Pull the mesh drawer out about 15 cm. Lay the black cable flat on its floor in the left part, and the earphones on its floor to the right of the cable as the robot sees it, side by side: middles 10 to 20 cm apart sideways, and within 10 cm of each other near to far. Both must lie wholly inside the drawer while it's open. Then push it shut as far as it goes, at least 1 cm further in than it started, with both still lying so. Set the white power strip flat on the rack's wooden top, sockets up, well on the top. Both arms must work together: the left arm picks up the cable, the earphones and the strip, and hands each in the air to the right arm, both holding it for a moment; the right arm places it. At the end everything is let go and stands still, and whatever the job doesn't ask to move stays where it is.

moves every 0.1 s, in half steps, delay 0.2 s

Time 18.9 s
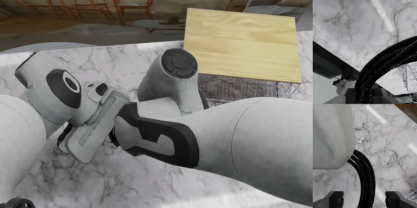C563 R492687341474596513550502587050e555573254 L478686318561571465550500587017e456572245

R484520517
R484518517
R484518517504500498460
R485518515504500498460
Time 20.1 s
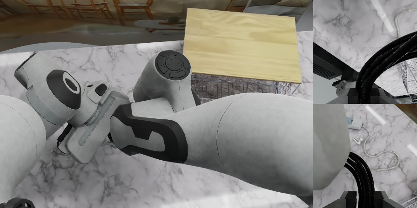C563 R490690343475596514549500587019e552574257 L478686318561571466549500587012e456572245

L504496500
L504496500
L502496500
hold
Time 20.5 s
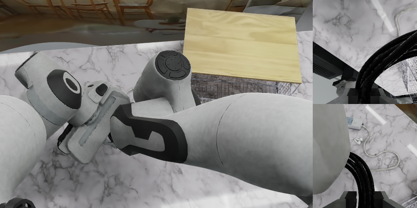C563 R490690343475596514549500587019e552574257 L478686318561571465550500587012e456572245

hold
hold
hold
hold
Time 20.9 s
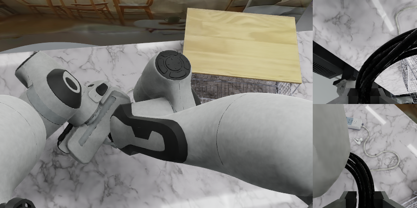C563 R490690343475596514550500587019e552574257 L478685318561571465550500587012e456572245

L500500500500500500532
L500502500500500500532
L500502502500500500528
R500498496 L495504506502498502506
R498496496 L495506506
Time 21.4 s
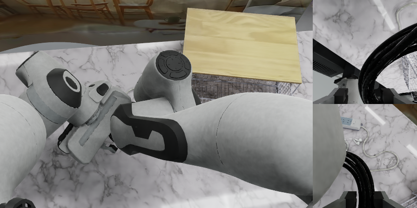C563 R490690344475596515550500587019e551574257 L479685317562570463551500586046e456572245

R498496496 L493506505
R498496496 L493506505
R501496494 L495506506
R501496494 L496506504
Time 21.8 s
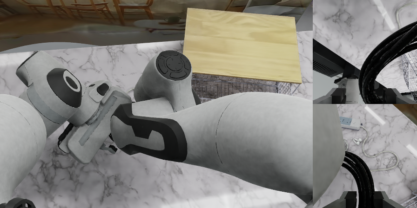C563 R490690344475596515550500587019e551574258 L479685318562570463551500586042e456572245

R501496494 L495500506
R501496494 L491496505
R506496497500502500490 L483484510
R512496497500504500490 L472474516500502502500
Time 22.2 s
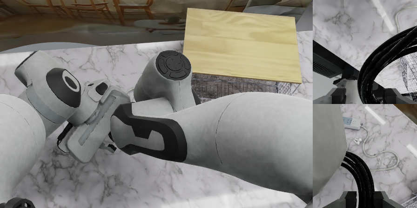C563 R490690344475596514550500587019e551574258 L478685318562570465550500587042e455572245

R532494499500512500490 L462468521502510502500
R550494501500520500490 L456464524500518504500
R578492501500530498490 L456474524502530504513
R600490499500536498490 L457486526502538504513
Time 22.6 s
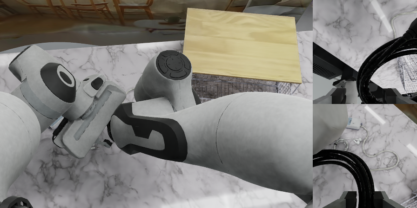C563 R492690345475596514552501585019e552574257 L474682322560572465551499586042e455572245

R585488496502528498490 L470500519500532502508
R591484492504528496490 L474516522500536502500
R595484493504532496490 L474528524500544502500
R581486491504528496490 L480526520500540502500
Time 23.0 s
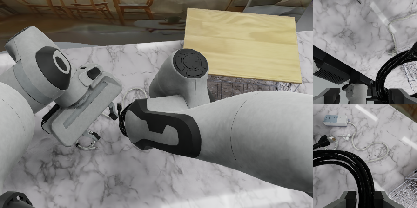C563 R502690346477596516565502576019e555573256 L469678325551576460562499578056e455572247

R589486490504530496490 L484528525500542502500
R595486491504532496490 L483528527502546504500
R581488491504528496490 L486524521500540502500
R589488490504530496490 L484524523502542502500
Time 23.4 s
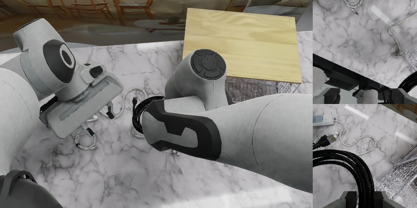C563 R513690347481596519576502566019e559572254 L466682328541579454575499566056e455574252

R595488491502532496490 L482526524502546502500
R581488491504526496490 L484522521500540500500
R587488490504528496490 L484526523502542500500
R591488490504532496490 L481530526504548502500
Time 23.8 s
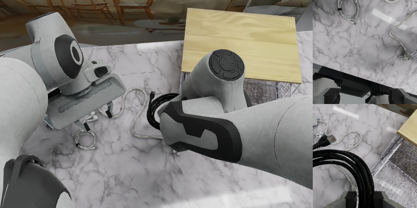C563 R525689348485597521584501554019e562571251 L464684331530582450586499551056e455576257

R577488489504528496490 L484526523502540502500
R585488490504530496490 L483530527504542502500
R591488490504532496490 L483536531506546501500
R577488489504526496490 L483532527504540500500
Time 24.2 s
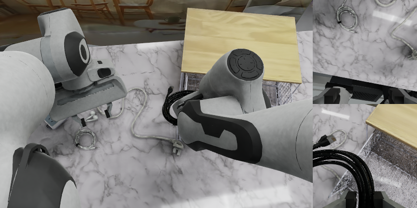C563 R536689349489597523591501541019e565571249 L461686333519583448594500535056e455577260

R580496487504528498490 L483536529506542501500
R582504488504532498490 L481540532508548501500
R577524489504534498490 L477544536510554499500
R573542493506532499490 L477548536508558499500
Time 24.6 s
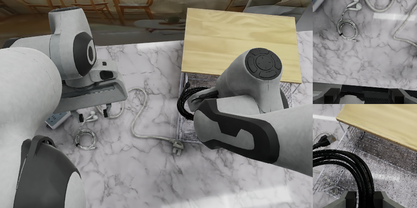C563 R547689350493597524596501527019e567570248 L458690337508586450599500516056e456579263

R552566501508528501490 L476550538508558499500
R535588513508524501490 L476552538508558497500
R519578514504518500490 L485540529504542496500
R510586525504516500490 L485540527504542496500
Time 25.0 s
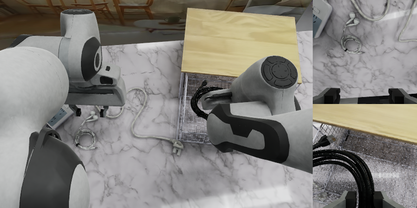C563 R555694349495596528599502512019e567571252 L454695342495589455599500489056e456580266

R501588536506516503490 L481542530506546497500
R499566536506510501490 L486536525504538496500
R500572540506510501490 L484542525504542496500
R504578543508510501490 L482548524504546496500
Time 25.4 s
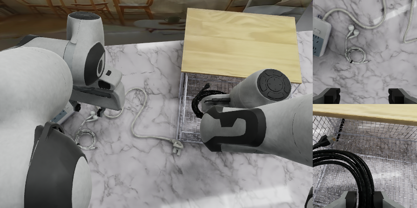C563 R556704352496595530600503504019e563575263 L452699346488591461596500471056e456582269

R506582539512510501490 L479554528507554495500
R507588535514508501490 L477560528507556493500
R508584525514506501490 L475562526507558493500
R506578519512502501490 L472562525507556491500
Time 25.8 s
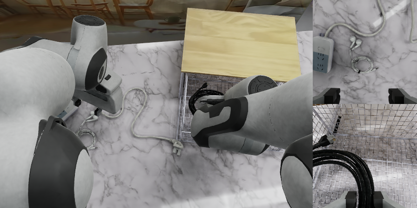C563 R555714356497594534600504499019e562580275 L450705351481593469587501450056e456583271

R505556514510500503490 L476548516503542492500
R503540512508498503490 L477544512501536494500
R501530512508498501490 L479538512501534494500
R499522512506496501490 L481538512503532494500
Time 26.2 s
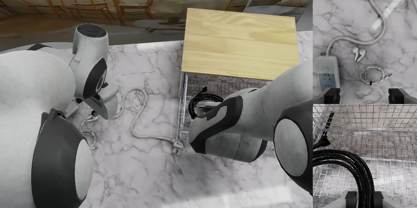C563 R556723357497593538600505496019e564587286 L447711354479595477573500432056e455586274

R497520510506496501490 L483534508501528494500
R497518508506496501490 L486532505500524496500
R497518508506494501490 L486530505500522496500
R499518508504494500490 L487530505500522496500
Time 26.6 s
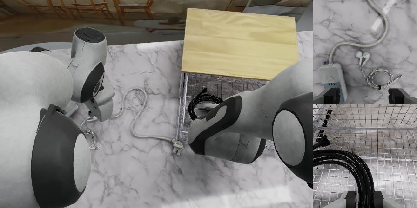C563 R556725357497592539600505496019e565589289 L445714357478596482565501424056e454587276

R499518508504496500490 L488530503500522496500
R499516508504496500490 L488528503500520496500
R499516508504496500490 L490528501498518496500
R499514508504496500490 L490524499498514496500
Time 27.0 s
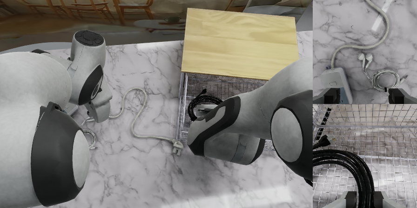C563 R556727357497592539600505496019e565590290 L445716358478596485558501419056e453588277

R499510508504496500490 L492520497498510498500
R499508508506496501490 L494518497498508498500
R501508506506496501490 L494516495498508498500
R502508504 L494516495498506498500
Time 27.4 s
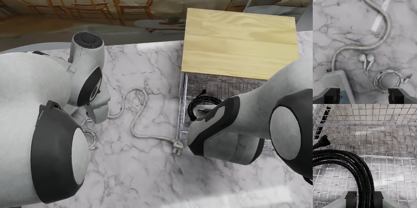C563 R556728358497592539600505497019e566591291 L444717359478597486556501417056e453588278

R502508502 L494516495498506498500
R500504502 L494514495
R496500502 L496510498
R496496502 L498506500
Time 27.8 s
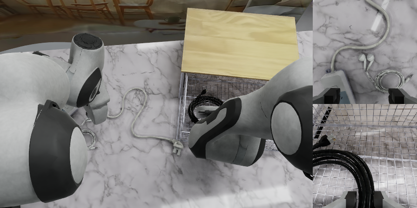C563 R557729358497591540600504499019e567593292 L443718358478597486554500416056e452589278

R496496500
R498496500
L502496500
hold
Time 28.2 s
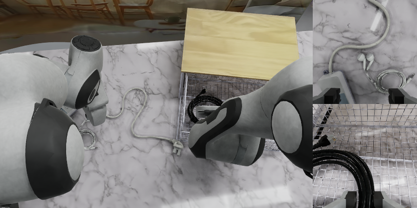C563 R556729359496591541600505498019e567593293 L443719358479597486553500415056e451589279

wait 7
R500496498498500500524 L502500502
R500496498498500500524 L504506502
R500488498498498500523 L508518505
R502480496496498500500 L511530509
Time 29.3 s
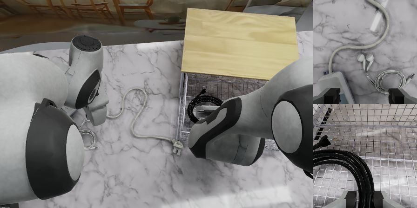C563 R556729359496591541600505498039e567593292 L443719358479597486553500415056e451589279

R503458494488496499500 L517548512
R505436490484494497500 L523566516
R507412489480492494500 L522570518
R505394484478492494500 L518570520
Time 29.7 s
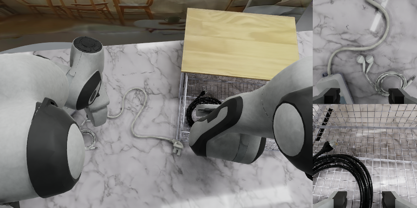C563 R556726359496593537600505498042e565589288 L445722358479597487553500415056e451591280

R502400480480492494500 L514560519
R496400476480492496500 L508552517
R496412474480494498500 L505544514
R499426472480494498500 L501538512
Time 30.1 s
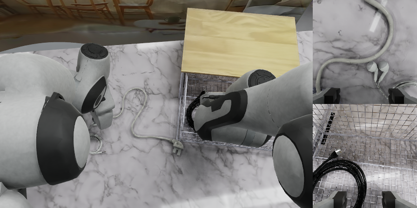C563 R558711360498596528600502502042e562580275 L447730359479597486553499415056e452595285

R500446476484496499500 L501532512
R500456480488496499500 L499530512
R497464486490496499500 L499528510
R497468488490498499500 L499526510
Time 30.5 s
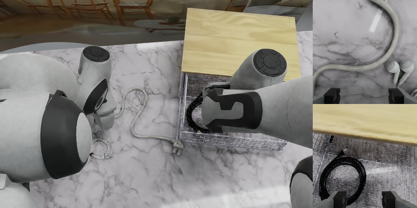C563 R558701357498598520600501504042e562575264 L447733360480597486553499415056e451597287

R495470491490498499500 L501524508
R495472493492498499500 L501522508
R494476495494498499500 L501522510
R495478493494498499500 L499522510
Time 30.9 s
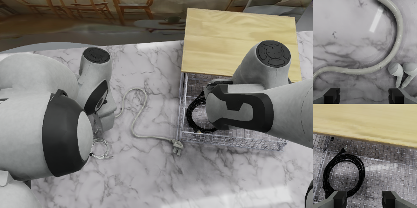C563 R559697356499599516600500505042e564573260 L447734360480597486553499415056e451598288

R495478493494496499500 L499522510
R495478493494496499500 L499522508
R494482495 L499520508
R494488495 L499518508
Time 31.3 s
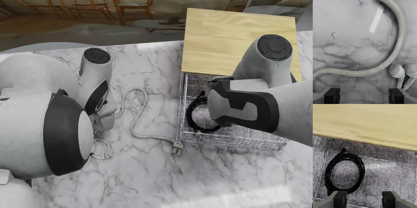C563 R559695356499599514600500506042e565573258 L447735360480597486553499415056e451599288

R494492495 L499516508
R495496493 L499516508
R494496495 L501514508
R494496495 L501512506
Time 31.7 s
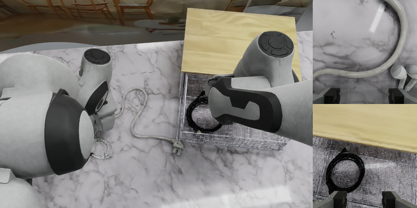C563 R559694356499599513600500506042e566573258 L447736360479597486553499415056e452600289

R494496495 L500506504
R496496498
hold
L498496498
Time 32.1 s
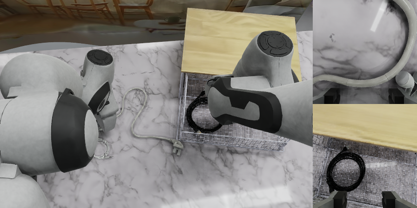C563 R558693356499599512600500507042e566572257 L448738361478597486554500416056e453601290

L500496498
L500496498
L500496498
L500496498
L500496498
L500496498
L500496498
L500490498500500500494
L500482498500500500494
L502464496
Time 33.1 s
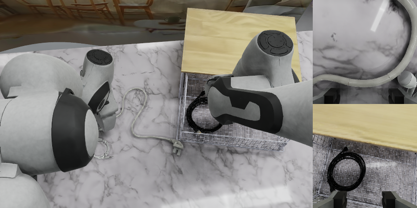C563 R558693355499599512600500507042e566572257 L447738361478597486554500416052e453601290

L503448494
L514444477
L524446458
L540462433
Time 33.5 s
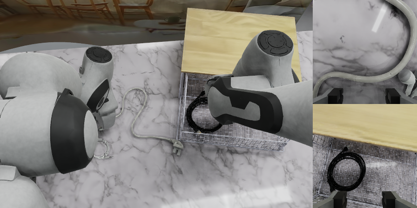C563 R558693355499599512600500507042e566572257 L447734363478597488554502416049e453599288

L548476420494498499500
L539486431494498499500
L533500443
L526512456
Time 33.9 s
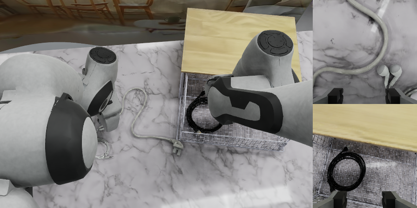C563 R558693355499599512600500507042e566572257 L453730356478597487553501415049e454595285

L517524469
L512530477
L505530486
L507532495
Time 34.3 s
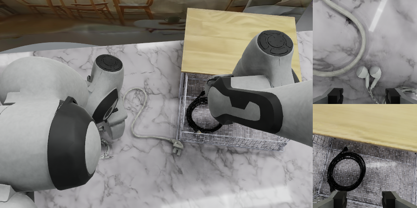C563 R558693355499599512600500507042e566572257 L456732351478597486553500415049e455594284

L508532499
L508530501
L511524507
L515520511
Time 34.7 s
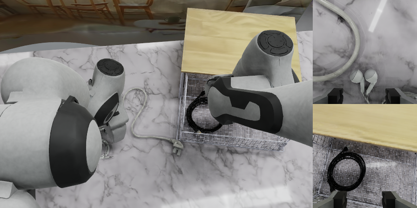C563 R558693355499599512600500507042e566572257 L456735350479597486553499415049e456595284

L513516513
L513514513
L511514511
L507514509
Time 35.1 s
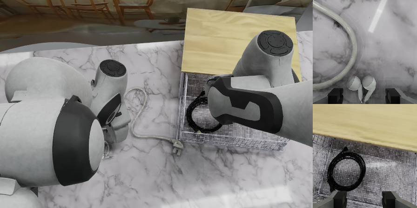C563 R558693355499599512600500507042e566572257 L458735351479597486553500415049e456595285

L503514506
L503514506
L502514504
L502512504
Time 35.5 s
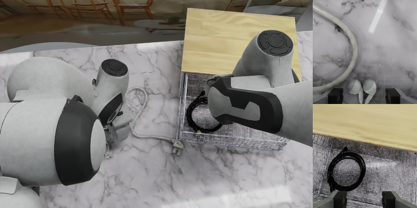C563 R558693355499599512600500507042e566572257 L459736352479597487553500415049e457596286

L502510504
L500504502
hold
hold
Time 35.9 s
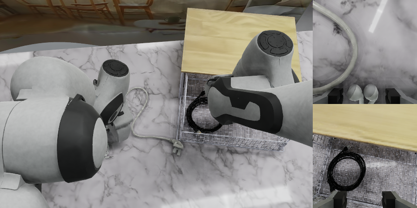C563 R558693355499599512600500507042e566572257 L459738352479597486554500416049e457597287

L500496498
L500496498
hold
hold
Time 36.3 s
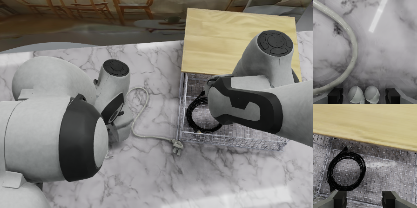C563 R558693355499599512600500507042e566572257 L459738353478597486554500416049e457598287

hold
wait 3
L500498498500498500460
L500498498500498500460
L500498498500498500466
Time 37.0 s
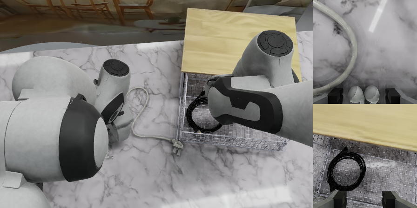C563 R558693355499599512600500507042e566572257 L459738352478597486554500416034e457598287

L500498498500500500471
L500498498500500500471
L500498498500500500471
R496500500 L500492498
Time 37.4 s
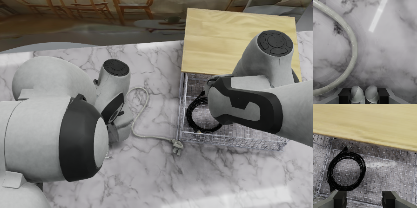C563 R558693355499599512600500507042e566572257 L459738352478596486554500416029e457597287

R492498497500498500500 L500486498
R483494492500494500500 L500472498500498500490
R473490487502490502500 L502458498500496500490
R458484480502484502500 L505438494500488498490
R446476475504478502500 L509424493498482498490
R435466466506472505500 L513418487498472498490
R427458459506466505500 L516416483498464498490
